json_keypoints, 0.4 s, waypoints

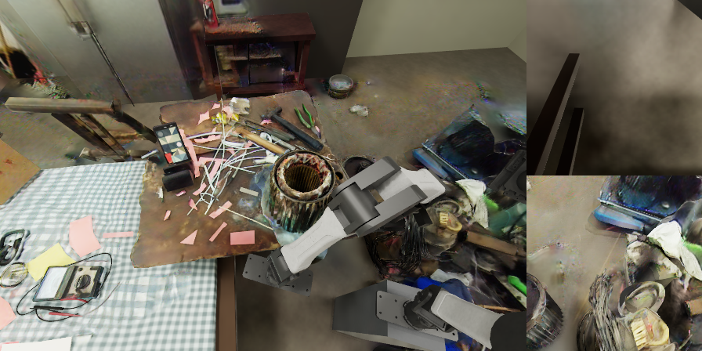R 310 -308 211, 70 -27 -66, -36 -93 1, 46. L 209 -29 18, -6 18 -98, -93 -36 -1, 34. Camera -122 191 728, 51 15 -84, 27 -96 -1
{"right": {"points": [225.5, -275.0, 289.6, 321.6, -276.8, 210.4, 297.9, -338.9, 211.0]}, "left": {"points": [216.9, -50.5, 135.7, 184.5, -38.7, 17.7, 234.5, -19.3, 18.1]}}

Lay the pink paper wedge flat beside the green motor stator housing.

{"right": {"points": [225.3, -274.9, 289.6, 321.3, -276.6, 210.4, 297.7, -338.7, 210.9]}, "left": {"points": [216.8, -52.0, 136.8, 184.7, -41.9, 19.0, 231.4, -23.8, 18.4]}}
